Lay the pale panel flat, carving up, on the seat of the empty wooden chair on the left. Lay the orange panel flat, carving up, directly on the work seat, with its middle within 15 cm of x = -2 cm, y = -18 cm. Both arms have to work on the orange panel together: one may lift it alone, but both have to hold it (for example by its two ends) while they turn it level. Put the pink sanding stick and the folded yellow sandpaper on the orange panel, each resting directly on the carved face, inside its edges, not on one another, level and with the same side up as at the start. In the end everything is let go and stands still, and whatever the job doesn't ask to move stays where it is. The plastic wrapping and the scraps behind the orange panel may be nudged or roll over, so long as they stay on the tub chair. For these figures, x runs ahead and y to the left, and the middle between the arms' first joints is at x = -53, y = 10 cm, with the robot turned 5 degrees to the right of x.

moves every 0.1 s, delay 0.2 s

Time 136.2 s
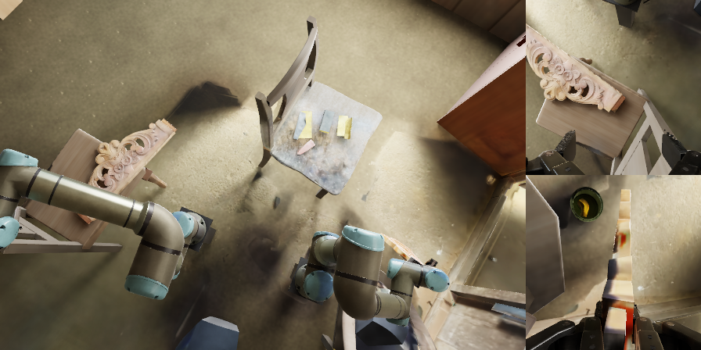C577 R672867233529595505558478578026 L313752281493599512494512401088

R508496510
R507497510
R508497511499500501490
R510496513
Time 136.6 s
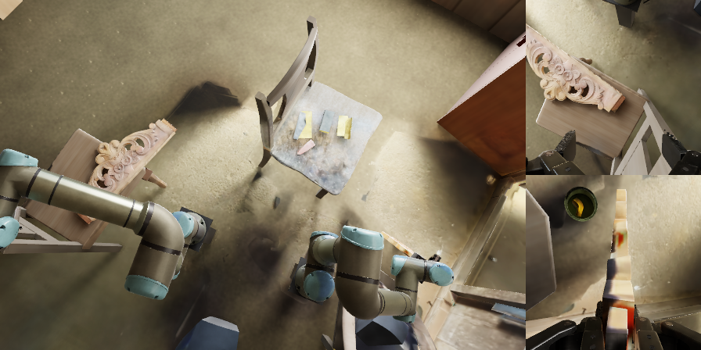C577 R675865237529595505558478578024 L313752281493599512494512401088

R510496513
R507497510
R508497510
R508497511499500500490
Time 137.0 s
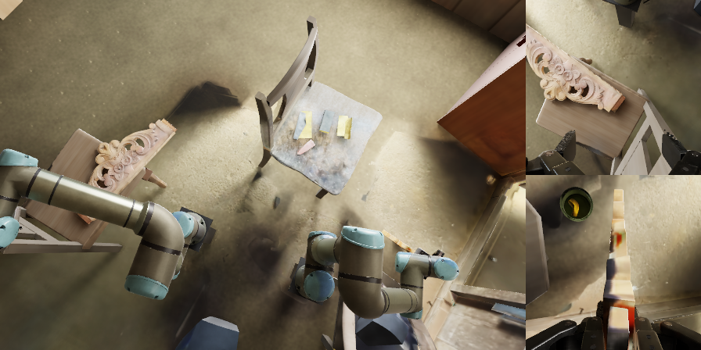C577 R678864241528596504558480579024 L313752281493599512494512401088

R510496514
R510497514
R508497511500500501490
R505493507
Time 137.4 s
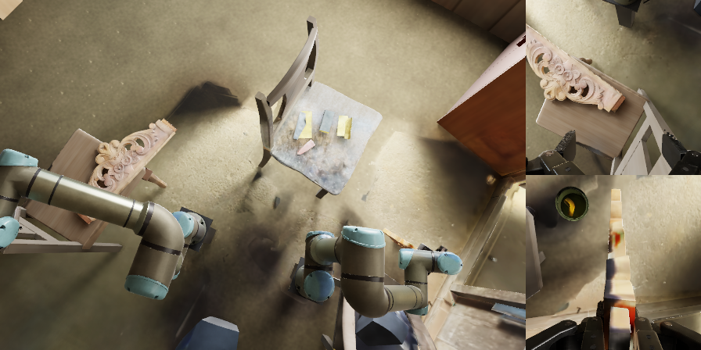C577 R681863245528596503558480579024 L313752281493599512494512401088

R501487503
R500472504500499499490
R498460507
R491450510500494499490
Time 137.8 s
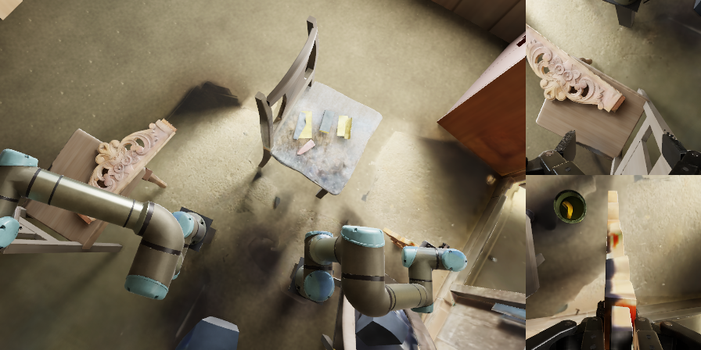C577 R682859247526596503559482579024 L313752281493599512494512401088

R484447511500491499490
R477444512501486499490
R474443513501485499490
R471443513501484500490
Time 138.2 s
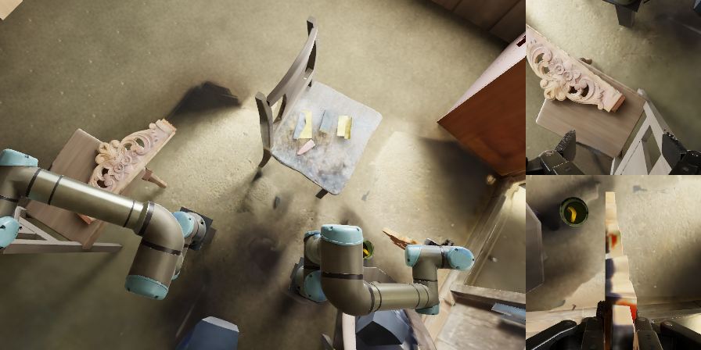C577 R676841251526596505550482584024 L313752281493599512494512401088

R471443511501484500490
R470443512501484500490
R471443512501484500490
R471443512501484499490
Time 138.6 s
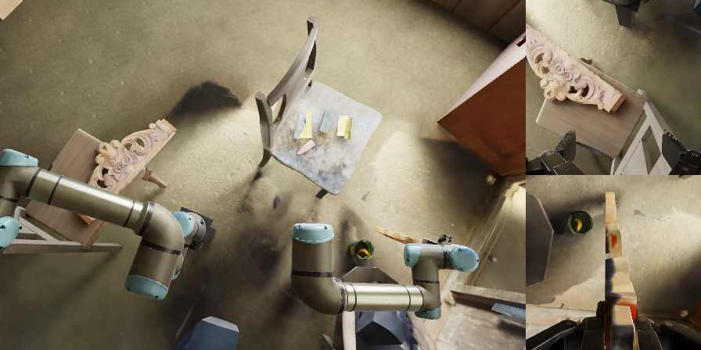C577 R665821256523597512532481593024 L313752281493599512494512401088

R470444513501484500490
R470444512501484499490
R470444512501484500490
R470444512502484500490
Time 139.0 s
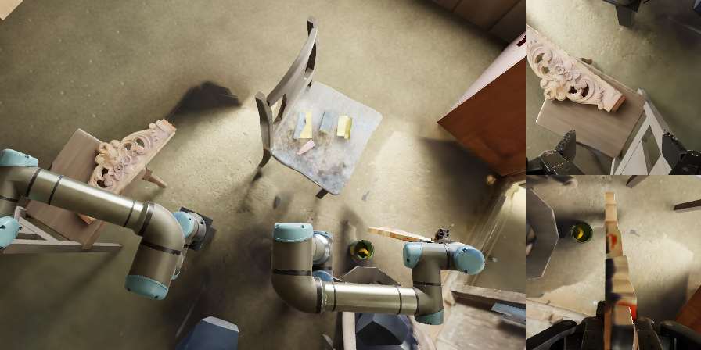C577 R654801260519597517513480597024 L313752281493599512494512401088

R470444512501484500490
R470444512501484500490
R470444512501484499490
R469444512501484500490
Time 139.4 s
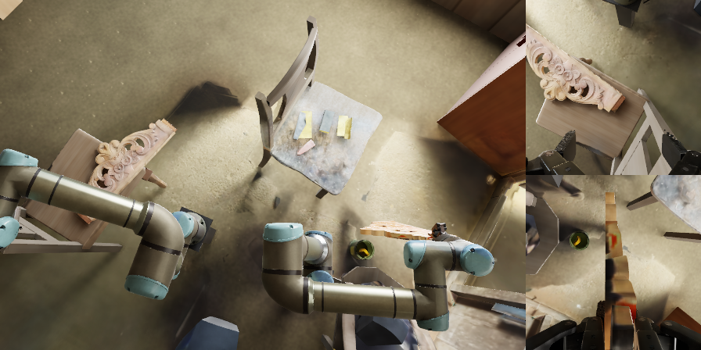C577 R642782265515596522493479598024 L313752281493599512494512401088

R469444513501484500490
R468446514501484500490
R468449516502484500490
R463454520501484500490
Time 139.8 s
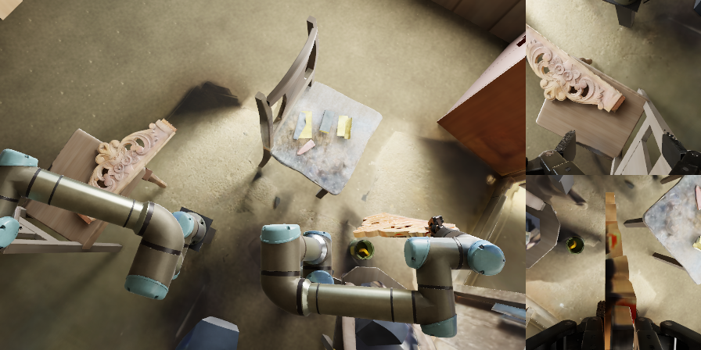C577 R631762269509596525473478594024 L313752281493599512494512401088

R461458525501484500490
R458463529501484500490
R458464530501484500490
R456465530501484501490
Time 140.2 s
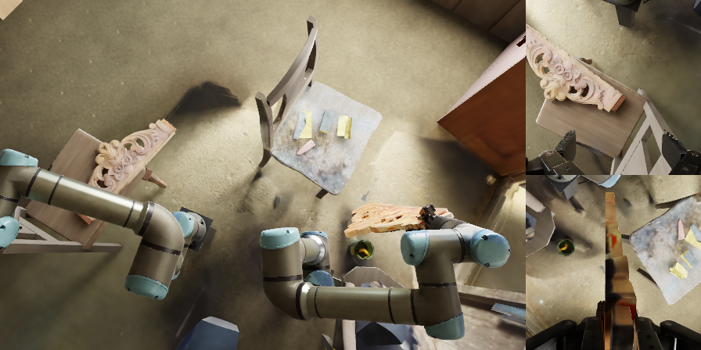C577 R617746278504596528455477586024 L313752281493599512494512401088

R456465530501485501490
R456465530501485501490
R456464531502484500490
R456465530501484500490
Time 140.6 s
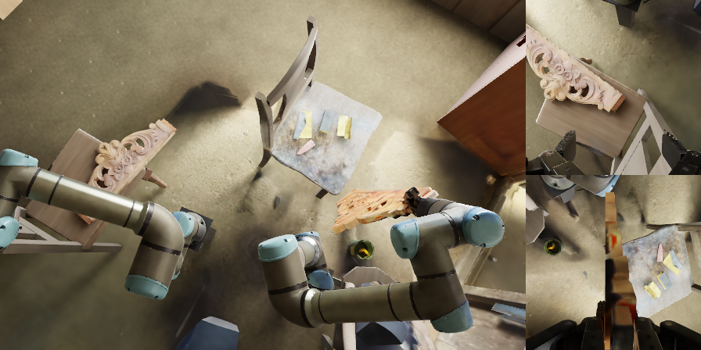C577 R601733289497596528439476575024 L313752281493599512494512401088

R456465531502484501490
R457466530501485501490
R457466530501485501490
R464472525501487500490
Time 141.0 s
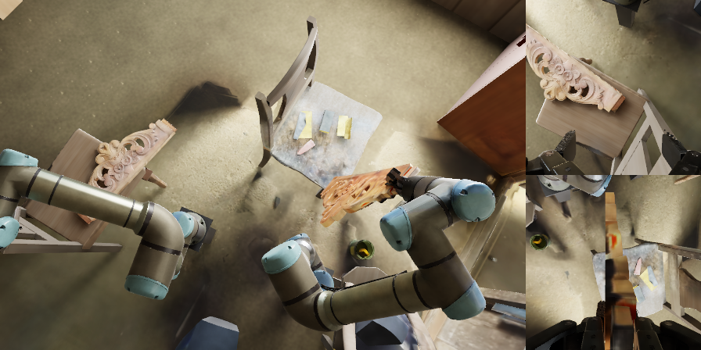C577 R585721301490595529425474561024 L313752281493599512494512401088

R470477520501489500490
R485487511501494500490
R493494506
hold
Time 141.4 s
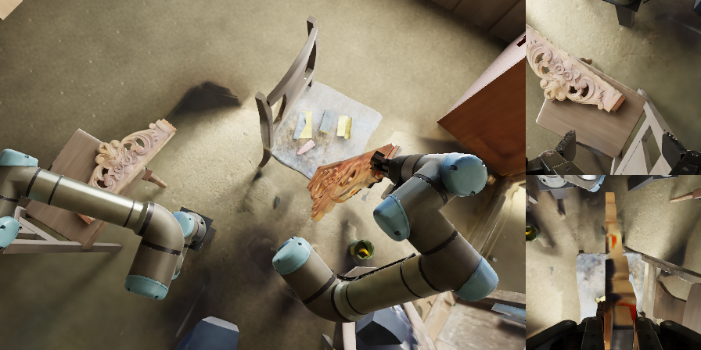C577 R574712309486595528417474549024 L313752281493599512494512401088

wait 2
L498503502
L491512507496503502500
L480524516492507504500
L471535526487512507500
L465543537484514510500
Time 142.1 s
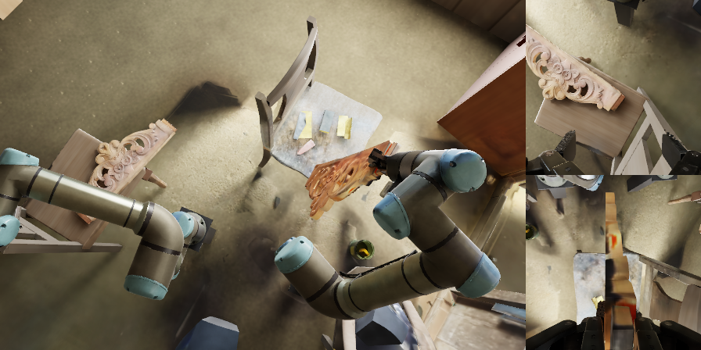C577 R574712309486595528417474549024 L310756283491599508490507401088

L463549548482517514500
L464552560481518517500
L469551569481520520500
L476549577482520523500
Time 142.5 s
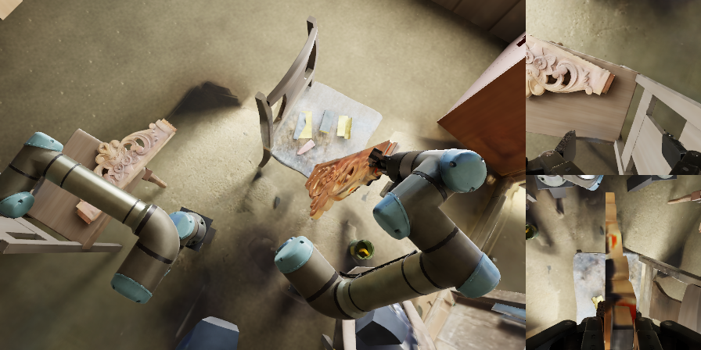C577 R574712309486595528417474549024 L297773300474596491471483406088

L487545581485521526500
L499539582488520527500
L511533578491519527500
L520526571493517526500
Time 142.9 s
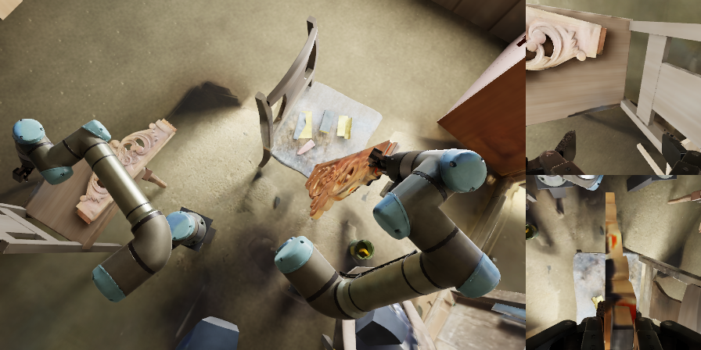C577 R574712309486595528417474549024 L292791329442580484459454421088

L526520561496516524500
L528514550498514521500
L527509538500512518500
L523505526500509513500
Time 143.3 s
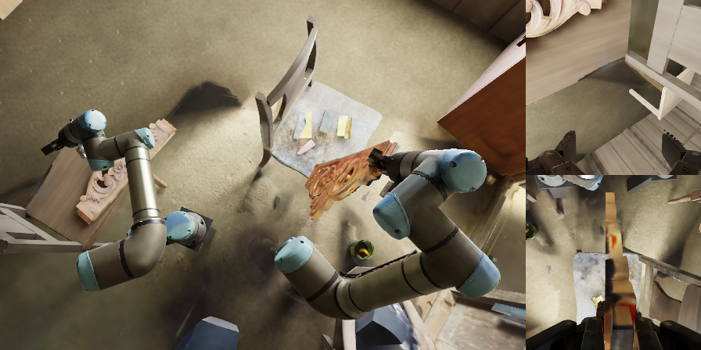C577 R574712309486595528417474549024 L301799352418557495461437433088

L515503515501505508500
L507501506500502503500
L502500501
hold
